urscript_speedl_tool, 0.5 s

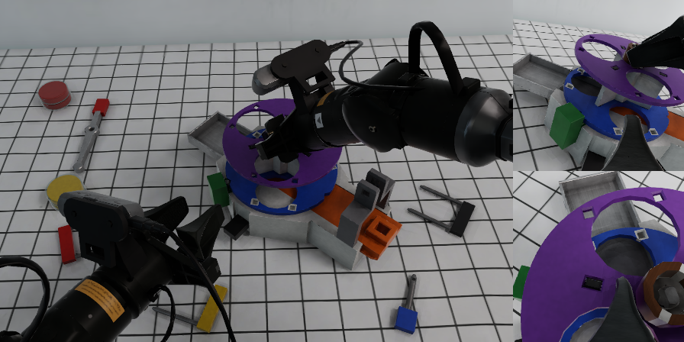R 28 437 429, -40 71 58, 82 1 57, 52. L -73 411 282, 50 19 84, 85 -30 -43, 43. Camera 581, -2 77 63, 100 2 0

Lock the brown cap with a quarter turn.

speedl(in_tool([-0.001, 0.000, 0.000, 0.00, 0.00, 0.00]), a=5) # right
rq_move(133) # right
speedl(in_tool([0.000, 0.000, 0.000, 0.00, 0.00, 0.00]), a=5) # left
rq_move(144) # left
